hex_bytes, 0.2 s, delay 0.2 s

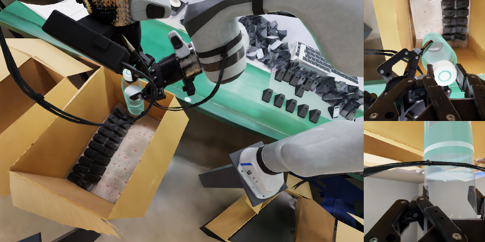R -78 440 278, -83 50 -25, 30 1 -96, 56. L -75 359 275, 0 100 1, -88 0 47, 33. Camera 715, 16 91 38, 98 -18 0

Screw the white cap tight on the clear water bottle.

7FF7F7802800800800D037FF7FF7F07F77FC8D4FFE
